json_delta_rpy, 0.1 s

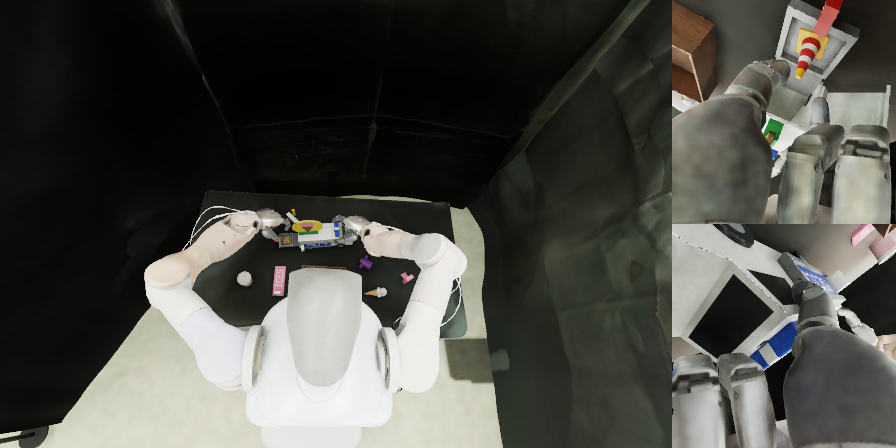R 499 -46 79, -5 58 -81, -100 -10 -1, 73, tips -57 -57 202, -56 -147 200, -22 -78 98, -3 -80 91, 16 -86 80. L 488 188 91, -11 -24 -96, 91 -41 0, 35, tips -45 75 196, -43 118 197, -25 78 97, -3 80 94, 15 86 83. Camera -11 -22 1219, 44 -1 -90, 1 -100 2

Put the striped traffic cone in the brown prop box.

{"right": {"grip": 0.57}, "left": {"position": {"x": -0.9, "y": -1.8, "z": -7.8}, "rotation": {"roll": -0.1, "pitch": -0.2, "yaw": 3.0}, "grip": 0.38}}
